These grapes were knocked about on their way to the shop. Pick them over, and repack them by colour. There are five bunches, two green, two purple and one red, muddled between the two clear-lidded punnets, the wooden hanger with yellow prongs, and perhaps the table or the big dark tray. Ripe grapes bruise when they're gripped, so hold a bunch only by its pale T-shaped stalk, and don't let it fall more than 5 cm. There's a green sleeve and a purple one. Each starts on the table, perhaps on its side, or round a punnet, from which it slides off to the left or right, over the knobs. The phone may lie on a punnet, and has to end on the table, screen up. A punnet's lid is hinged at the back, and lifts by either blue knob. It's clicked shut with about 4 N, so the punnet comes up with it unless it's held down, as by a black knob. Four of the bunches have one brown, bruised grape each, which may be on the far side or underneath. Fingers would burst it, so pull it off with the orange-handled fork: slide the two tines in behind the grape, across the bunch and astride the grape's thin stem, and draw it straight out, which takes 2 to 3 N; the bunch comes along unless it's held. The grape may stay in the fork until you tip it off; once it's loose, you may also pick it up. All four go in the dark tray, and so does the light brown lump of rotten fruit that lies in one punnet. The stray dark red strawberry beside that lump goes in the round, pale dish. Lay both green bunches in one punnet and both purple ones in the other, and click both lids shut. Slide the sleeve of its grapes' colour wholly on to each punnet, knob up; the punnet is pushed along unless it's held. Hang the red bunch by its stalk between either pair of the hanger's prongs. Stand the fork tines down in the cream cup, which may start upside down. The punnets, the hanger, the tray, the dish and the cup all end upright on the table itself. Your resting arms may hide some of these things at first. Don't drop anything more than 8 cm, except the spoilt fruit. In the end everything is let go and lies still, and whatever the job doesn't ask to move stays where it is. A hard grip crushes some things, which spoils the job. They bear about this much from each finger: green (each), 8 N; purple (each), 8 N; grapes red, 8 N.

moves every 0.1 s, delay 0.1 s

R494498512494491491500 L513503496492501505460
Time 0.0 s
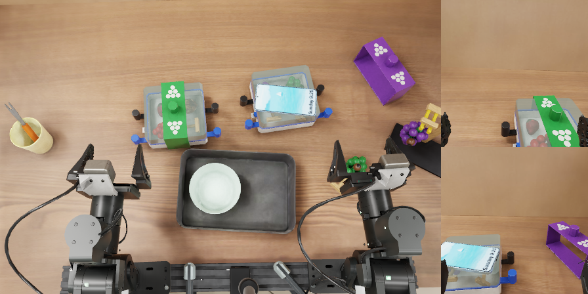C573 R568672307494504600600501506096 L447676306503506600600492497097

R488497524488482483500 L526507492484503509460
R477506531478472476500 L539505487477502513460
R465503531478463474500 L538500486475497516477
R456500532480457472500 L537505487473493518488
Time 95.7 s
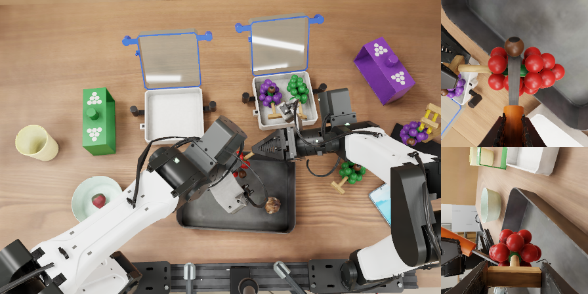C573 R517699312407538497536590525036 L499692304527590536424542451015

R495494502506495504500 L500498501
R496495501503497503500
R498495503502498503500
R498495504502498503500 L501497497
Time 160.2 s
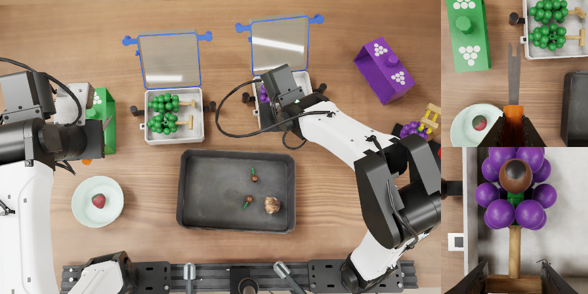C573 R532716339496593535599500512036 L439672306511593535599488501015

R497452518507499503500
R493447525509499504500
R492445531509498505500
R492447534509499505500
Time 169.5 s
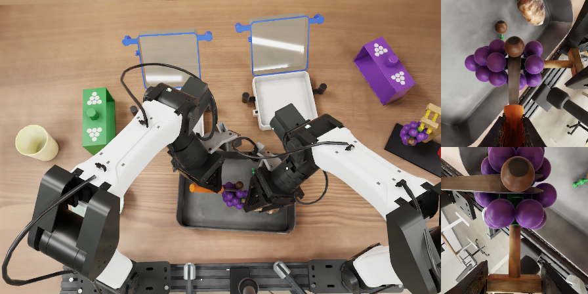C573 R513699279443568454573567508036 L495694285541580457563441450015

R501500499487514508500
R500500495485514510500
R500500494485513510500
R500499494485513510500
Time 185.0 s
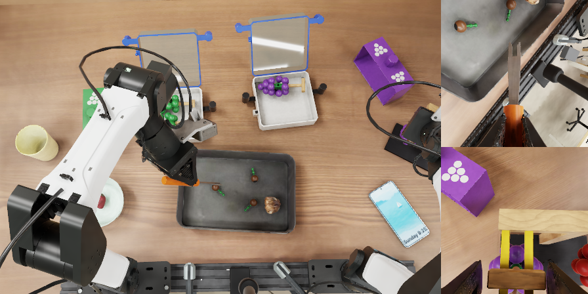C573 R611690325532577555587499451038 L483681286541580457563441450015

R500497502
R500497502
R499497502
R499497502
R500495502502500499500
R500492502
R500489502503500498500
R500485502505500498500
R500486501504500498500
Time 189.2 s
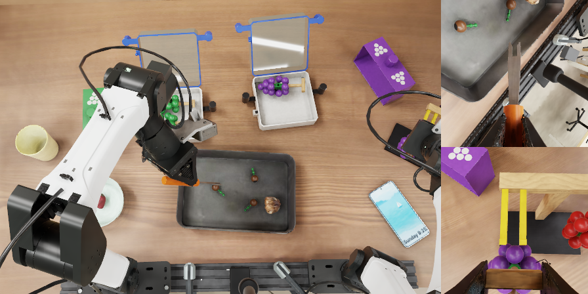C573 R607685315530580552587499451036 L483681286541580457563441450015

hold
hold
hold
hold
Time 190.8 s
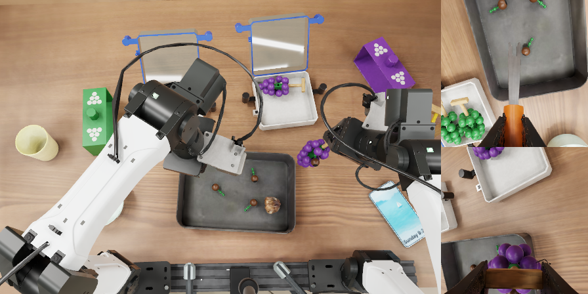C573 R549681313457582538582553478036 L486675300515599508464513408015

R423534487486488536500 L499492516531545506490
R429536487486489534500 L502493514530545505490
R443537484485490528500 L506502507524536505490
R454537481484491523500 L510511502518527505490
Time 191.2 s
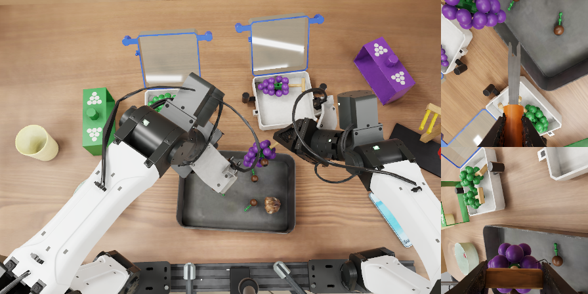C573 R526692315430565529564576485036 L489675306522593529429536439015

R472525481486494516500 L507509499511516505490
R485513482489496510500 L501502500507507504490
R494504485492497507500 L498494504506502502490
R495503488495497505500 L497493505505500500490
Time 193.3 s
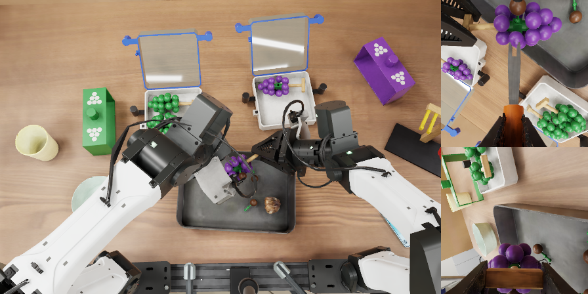C573 R518699310420557518553582479036 L493679307525590536420540455015

L505513497495500500490
L504511497495499500490
L504510498496499500490
L503509498496499500490
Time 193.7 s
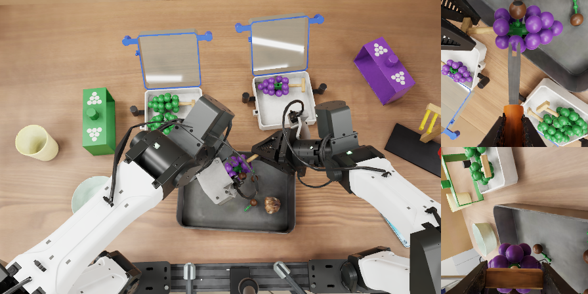C573 R518699310420557518553582479036 L494680307525590536420540455015

L503509497496500500490
L502509497496500500490
L502508498496500500490
L502504498
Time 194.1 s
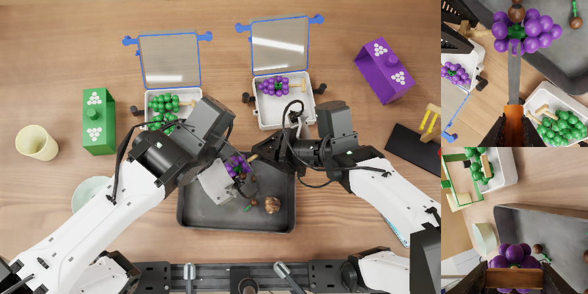C573 R518699310420557518553582479036 L494682306525591533420539454015

L501502499
hold
hold
hold
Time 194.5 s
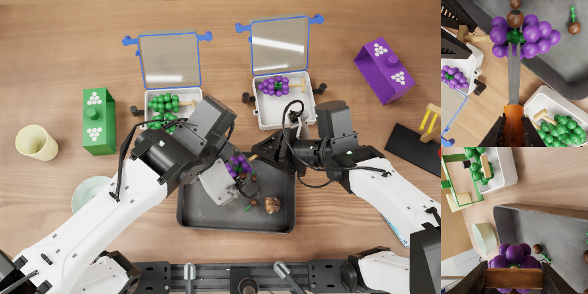C573 R518699310420557518554582479036 L495682306525591532420539453015

hold
L500503500501499501490
L501507500502497502490
L503511499502497502490
L504513499501498502490
L504513500501498502490
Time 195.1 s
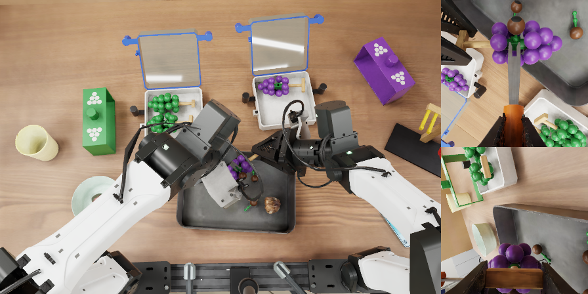C573 R519699310420557518554582479036 L497685305526591533421539453015

L504514500501498502490
L505514499501498502490
L505514499501498502490
L503508499501499501490
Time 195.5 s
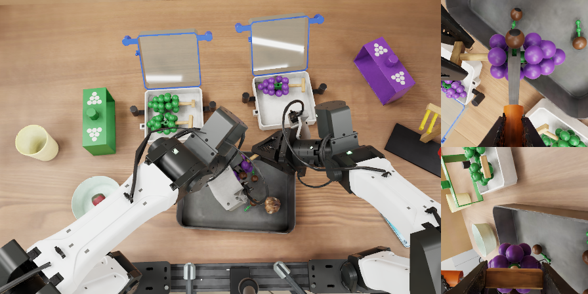C573 R519699310420557518554582479036 L499689304525591533421539453015

L502503499500500501490
R502501499504498503500 L500500500
R504503500509496506500
R503502498511494507500
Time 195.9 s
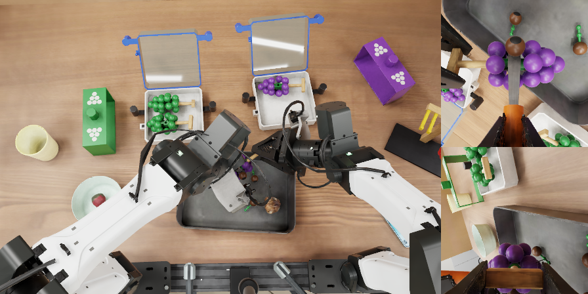C573 R519699311419555520552584483036 L499690304525591532421539452015

R501500497511492508500
R499497498513491508500
R498496499513491509500
R498497499513491509500
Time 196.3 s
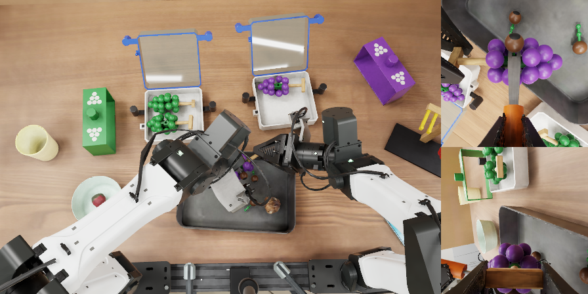C573 R519699311413545521545589500036 L499690304524591533421538452015

R499497500512492509500
R499497500512492508500 L502499499
R498496500512492508500 L502499499
R498495500512492508500 L502499499
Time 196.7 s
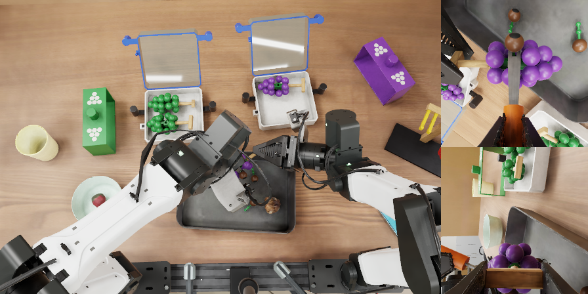C573 R518698312408533520537592517036 L499690304524591533421538452015

R498496500512492509500 L502499499
R497495499507494506500
R495495496501495504500 L500498501
R495494496499496502500 L499498502
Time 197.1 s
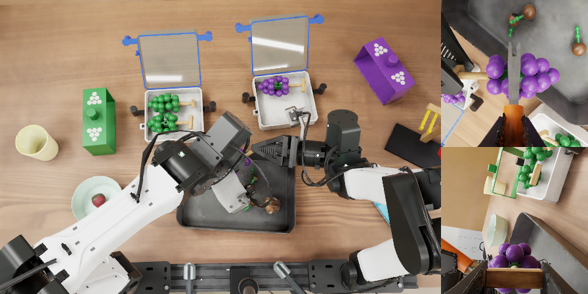C573 R517697313405526519530591528036 L500690303525592532420538453015

R497494497499497502500 L499498502
R498494499 L501496499
R498494500 L502495496
R498494500 L500491497
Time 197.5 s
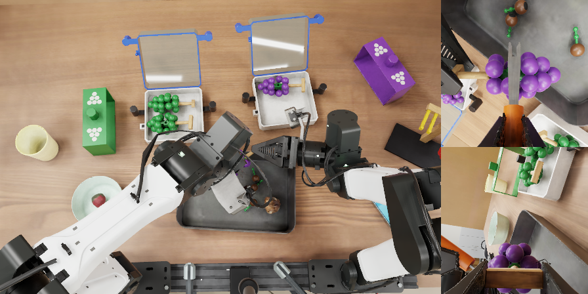C573 R517697313405526518530591527036 L500691302524592531420537453015

R498494500 L498487500
R498494501 L497484503503499498490
R498495501 L497483504503499498490
R498495502 L495482504503499498490
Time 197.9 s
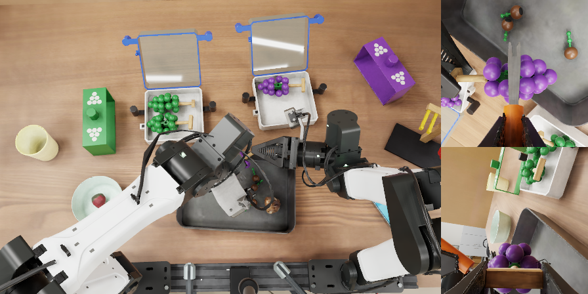C573 R516697312405525517529592527036 L499690301523593530420535452015

R499495503 L495481504504500497490
R499496502 L496482504504500497490
R499497501 L497485504504500497490
L498488504503500498490
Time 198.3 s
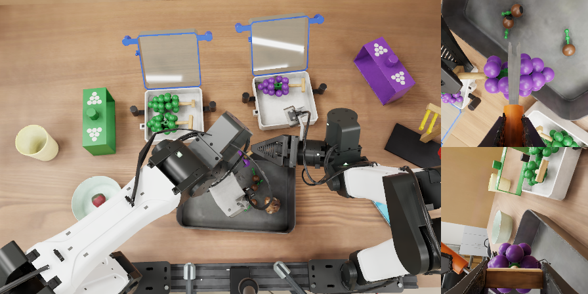C573 R516696313404524516528592527036 L499687301523592530420536452015

L498490504503500498490
L498490504503500498490
L498490504503500498490
L499491503503500498490
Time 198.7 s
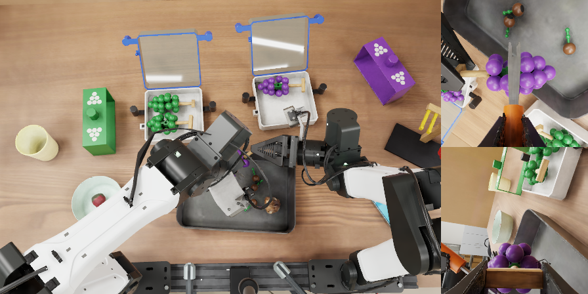C573 R516696312404524516528592527036 L498686302524592531420537452015

L499494502
L499498501
hold
hold
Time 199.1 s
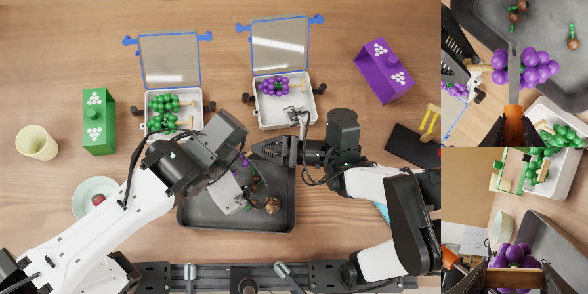C573 R516696312404524516528592528036 L498685302525591532421539453015

hold
L491485504
L481469508
L458464514501493503490
L440468518503487508490
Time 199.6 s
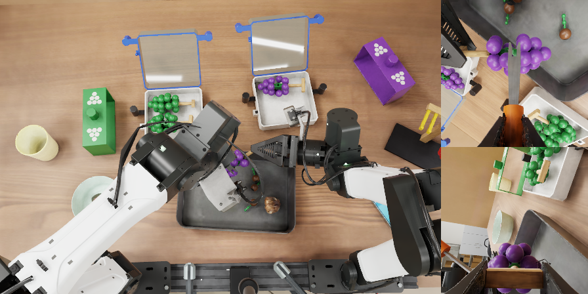C573 R516696312404524516528592528036 L491677304522592533422537449015

R504478507506497498500 L425486515500481513490
R507456514511493496500 L418497515498477516490
R512452525520484487500 L414506515495474518490
R516463533525477478500 L414508516493473519490
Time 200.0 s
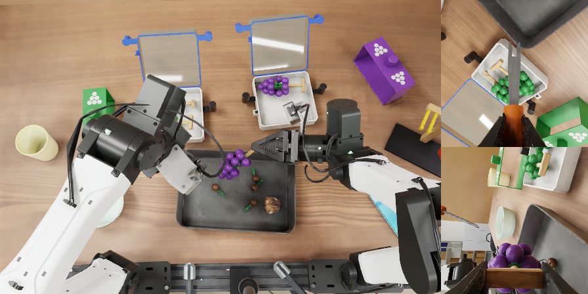C573 R517688314406533507534592518036 L464674308502595532435526429015

R514481533536466475500 L413507517493473519490
R511499532541458472500 L412508516493474520490
R515512532541454470500 L410506516494473520490
R518518534540452470500 L410504517494473519490
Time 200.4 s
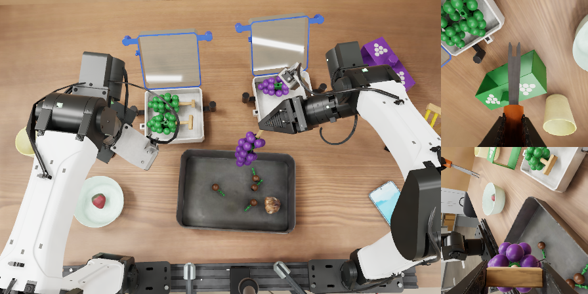C573 R520678322419557487544575550036 L435674313477594524459513410015

R521521531535454469500 L409508516494471519490
R523523529530455467500 L409511514494470519490
R527520528527458465500 L414514509494471518490
R529517528524461464500 L418515507494473517490
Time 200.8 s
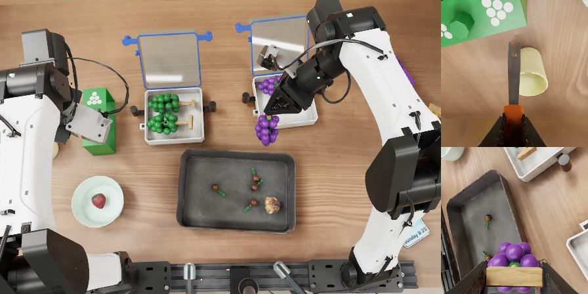C573 R523679330449584481530539587036 L406676318457590509488505401015

R532516528522464463500 L434513504494477514490
R534516529521465462500 L446511503494481512490
R533528526516468464500 L468508501495488509490
R532539524512470465500 L483506499496493506490
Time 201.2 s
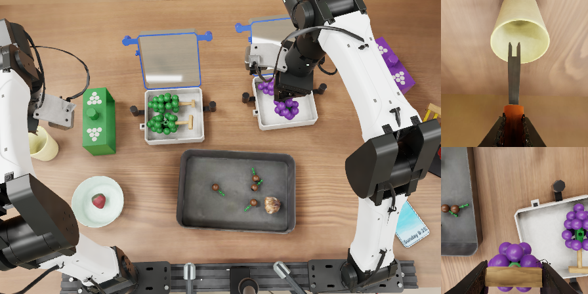C573 R528680337484598493505508600036 L388678320447585496508501400015

R526536517505480474500 L493504499497497504490
R521529506499488481500 L495505499498498503490
R517523499495494488500 L495506499497498503490
R512521497495496491500 L496506499497498502490
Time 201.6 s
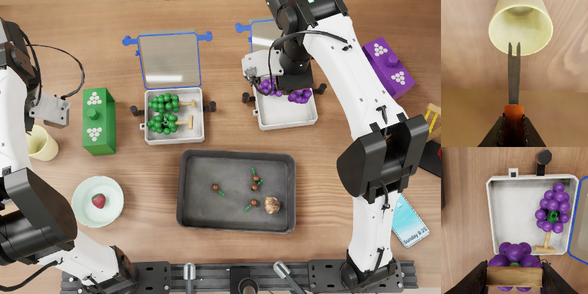C573 R532684342500600502490498600036 L387678320445584496509501400015

R510521496494497493500 L497506498497498502490
R509521496494498494500 L498505499
R506517497495499495500 L499502499
R504511498497500497500
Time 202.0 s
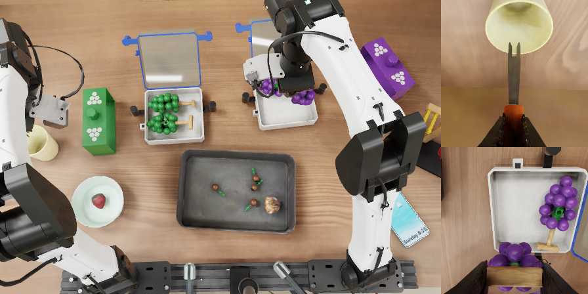C573 R534688341505600498488502599036 L386679319444582493511499401015

R502505499
L501502500
L501502500
hold
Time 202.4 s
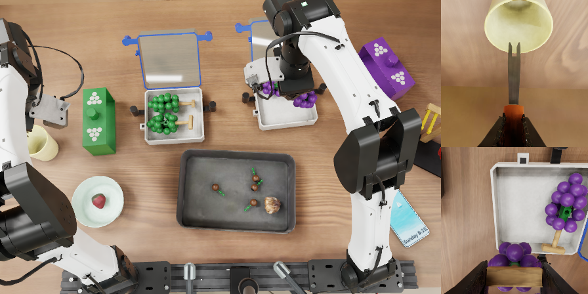C573 R534690341507600497488504599036 L386679319444582493511499401015

hold
R507507502502501500500 L503500501501489500490
R513514505504502501500 L505499503503478501490
R512516503503502500500 L503500505507468503490
R509509502504502501500 L502499507511462504490
R501510502504501501500 L500501503513458504490
